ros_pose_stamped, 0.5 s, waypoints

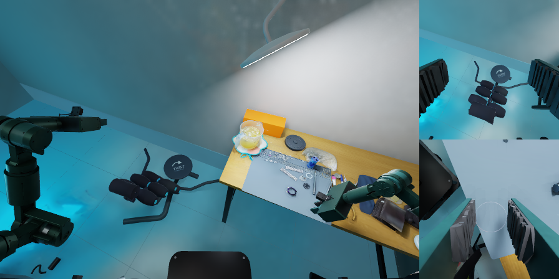R 333 -454 49, 15 17 -97, 72 -69 -1, 30. L 551 449 340, 74 -2 -67, -3 -100 0, 80. Base. Camera 59 1 830, 64 0 -77, 1 -100 0
right_pose: {position: {x: 0.3329, y: -0.4537, z: 0.0493}, orientation: {x: -0.914, y: -0.390, z: -0.102, w: 0.051}}
right_gripper: {position: 0.0301}
left_pose: {position: {x: 0.5511, y: 0.4490, z: 0.3402}, orientation: {x: 0.914, y: -0.013, z: 0.405, w: 0.003}}
left_gripper: {position: 0.0800}
base: {forward: 0.0000, left: 0.0000, turn_left: 0.000}

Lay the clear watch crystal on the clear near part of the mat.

right_pose: {position: {x: 0.3341, y: -0.4558, z: 0.0150}, orientation: {x: -0.915, y: -0.386, z: -0.102, w: 0.048}}
right_gripper: {position: 0.0185}
left_pose: {position: {x: 0.5512, y: 0.4488, z: 0.3401}, orientation: {x: 0.914, y: -0.013, z: 0.406, w: 0.004}}
base: {forward: 0.0000, left: 0.0000, turn_left: -0.001}
